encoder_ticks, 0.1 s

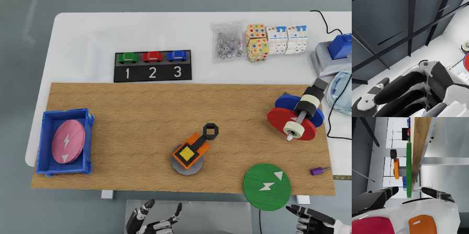R joints 9 -41 27 54 26 26 -40, 241 -263 15, 50 87 0, 0 0 -100, 40, tips -25 114 190, -27 172 197, -32 130 140, -50 131 138, -69 135 136. L joints 1 34 -18 -91 -57 -34 34, 208 74 216, 80 -32 50, 3 -82 -57, 64, tips 26 108 192, 27 186 198, 33 132 139, 50 134 137, 68 137 135. Camera 174 23 875, 34 7 -94, 9 -100 -4
2152,1578,2355,2662,2347,2342,1589,40,-25,114,190,-27,172,197,-32,130,140,-50,131,138,-69,135,136,2064,2436,1845,1015,1402,1664,2432,64,26,108,192,27,186,198,33,132,139,50,134,137,68,137,135

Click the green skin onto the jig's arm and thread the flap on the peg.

2168,1589,2353,2702,2342,2288,1605,37,-25,114,190,-27,173,197,-32,130,140,-50,131,138,-69,135,136,2064,2436,1845,1015,1402,1664,2432,70,26,108,192,27,185,198,33,132,139,50,134,137,68,137,135
